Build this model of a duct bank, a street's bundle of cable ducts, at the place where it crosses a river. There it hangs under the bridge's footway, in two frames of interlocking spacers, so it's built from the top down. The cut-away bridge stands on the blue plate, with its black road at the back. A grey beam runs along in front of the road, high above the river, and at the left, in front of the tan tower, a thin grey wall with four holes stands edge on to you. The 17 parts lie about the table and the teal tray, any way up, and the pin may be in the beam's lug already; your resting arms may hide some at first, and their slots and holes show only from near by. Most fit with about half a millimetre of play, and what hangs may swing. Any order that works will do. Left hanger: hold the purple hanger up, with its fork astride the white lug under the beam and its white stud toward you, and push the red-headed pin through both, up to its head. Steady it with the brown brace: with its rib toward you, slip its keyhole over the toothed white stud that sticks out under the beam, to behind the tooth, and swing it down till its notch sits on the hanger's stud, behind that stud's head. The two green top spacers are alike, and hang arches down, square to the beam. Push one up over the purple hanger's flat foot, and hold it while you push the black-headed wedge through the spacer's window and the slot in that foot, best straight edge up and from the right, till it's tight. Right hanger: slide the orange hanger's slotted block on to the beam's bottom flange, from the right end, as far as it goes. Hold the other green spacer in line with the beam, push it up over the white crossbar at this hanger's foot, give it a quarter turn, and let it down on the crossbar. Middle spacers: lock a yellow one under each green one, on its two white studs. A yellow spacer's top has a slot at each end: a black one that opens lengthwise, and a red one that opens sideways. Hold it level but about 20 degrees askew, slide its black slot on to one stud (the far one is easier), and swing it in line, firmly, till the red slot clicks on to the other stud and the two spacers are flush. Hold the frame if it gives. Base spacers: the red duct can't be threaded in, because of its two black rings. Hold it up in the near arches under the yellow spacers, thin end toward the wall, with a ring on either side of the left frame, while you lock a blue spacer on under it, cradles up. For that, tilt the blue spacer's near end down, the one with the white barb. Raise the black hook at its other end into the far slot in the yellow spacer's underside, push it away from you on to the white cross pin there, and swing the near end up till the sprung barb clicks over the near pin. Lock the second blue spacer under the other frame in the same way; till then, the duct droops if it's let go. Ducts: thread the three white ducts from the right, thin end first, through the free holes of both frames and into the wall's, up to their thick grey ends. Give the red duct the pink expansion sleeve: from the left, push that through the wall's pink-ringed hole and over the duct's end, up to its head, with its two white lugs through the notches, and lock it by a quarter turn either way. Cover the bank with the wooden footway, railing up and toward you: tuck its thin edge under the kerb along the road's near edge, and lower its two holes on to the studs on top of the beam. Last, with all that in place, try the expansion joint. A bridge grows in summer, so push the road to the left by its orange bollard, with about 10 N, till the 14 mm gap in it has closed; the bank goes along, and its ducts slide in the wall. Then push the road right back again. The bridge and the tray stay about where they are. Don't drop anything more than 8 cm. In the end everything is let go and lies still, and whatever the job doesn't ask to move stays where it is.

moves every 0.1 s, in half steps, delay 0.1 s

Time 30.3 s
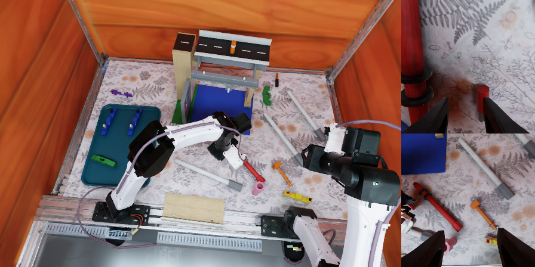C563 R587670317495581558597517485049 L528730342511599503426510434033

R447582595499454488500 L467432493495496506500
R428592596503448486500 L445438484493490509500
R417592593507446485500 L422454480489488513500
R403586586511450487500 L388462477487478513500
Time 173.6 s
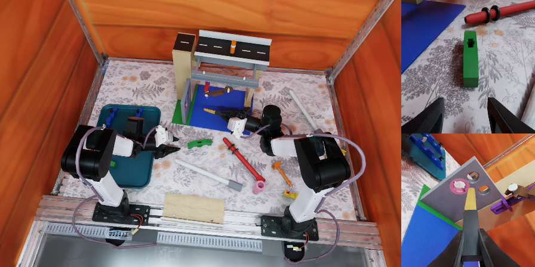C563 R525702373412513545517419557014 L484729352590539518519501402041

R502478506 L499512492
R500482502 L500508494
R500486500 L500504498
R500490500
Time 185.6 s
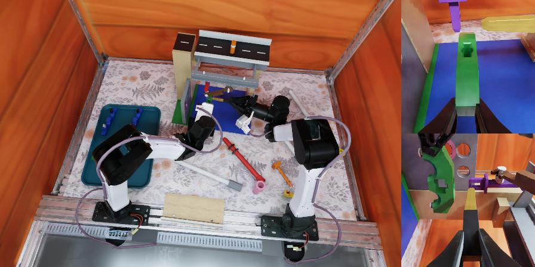C563 R533700387408500540499400496014 L510713380520539590598501478018

R504486502 L497484508508492495490
R502484500 L498486506506496496490
R502484498 L500492504
R502492498 L502496502
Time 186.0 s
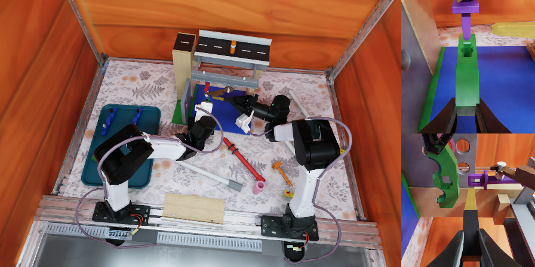C563 R534699388409500542499400497014 L509711381516536592598500483018

hold
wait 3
L500492500502502500490
L500482502504500498490
L500484502
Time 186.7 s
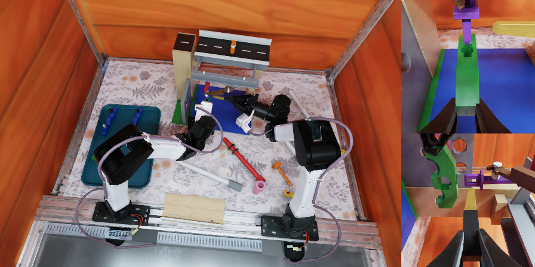C563 R534698388409500542499400496014 L510711381516535592598500483018

L500486500
L500486500
L500488500
L500488500
L500488500
L500488500
L500488500
L500488500
L498490500
L500490500
L500492500
L498492500
L500492500
L500492500
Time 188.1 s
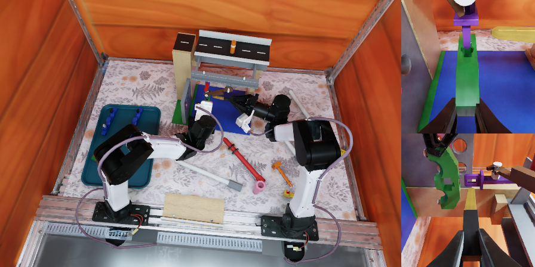C563 R534698388409500542499400497014 L510710381516534593599499483018

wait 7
L500500498
hold
L500498498
hold
hold
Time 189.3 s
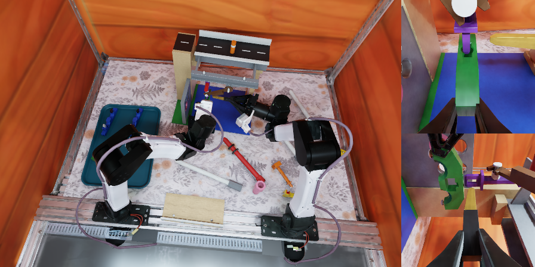C563 R534698388409500542499400497014 L510708381517533593598499483018

L498500500
hold
L498500498
hold
L498500498
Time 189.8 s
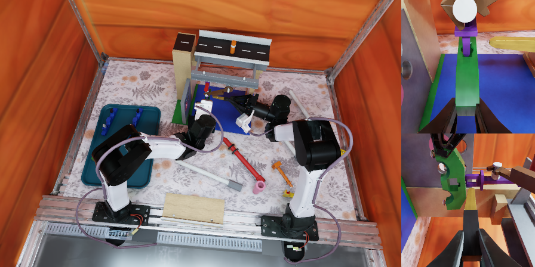C563 R534698388409500542499400497014 L510708381517533593598498483018

hold
hold
L500504500
L500502500
